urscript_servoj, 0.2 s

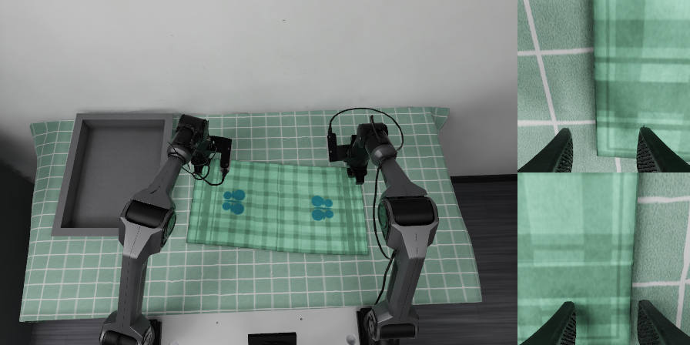R joints 2 126 -92 0 59 -87, 431 -294 22, 2 -2 -100, 100 -4 2, 35. L joints -18 138 -118 1 68 79, 484 142 33, 11 1 -99, -99 13 -11, 35. Camera 13 3 1046, 38 -2 -93, -5 -100 0
servoj([0.0330, 2.1992, -1.6020, -0.0053, 1.0224, -1.5213]) # right
rq_move(164) # right
servoj([-0.3184, 2.4099, -2.0562, 0.0139, 1.1897, 1.3856]) # left
rq_move(166) # left

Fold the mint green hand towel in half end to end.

servoj([0.0299, 2.2142, -1.5873, 0.0052, 0.9824, -1.5469]) # right
rq_move(167) # right
servoj([-0.3137, 2.4480, -2.0780, -0.0085, 1.1778, 1.3956]) # left
rq_move(165) # left
